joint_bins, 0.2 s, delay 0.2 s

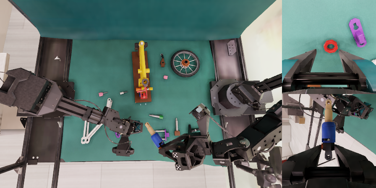R joints 37 -8 13 -38 43 128, -218 -55 318, -9 80 -60, 27 -56 -78, 25. L joints -22 23 13 1 54 72, -145 78 23, 2 -1 -100, 7 100 -1, 47. Camera -150 25 793, 22 -2 -97, 0 -100 2

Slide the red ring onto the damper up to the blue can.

128 128 128 128 128 128 0 128 128 127 128 128 128 196
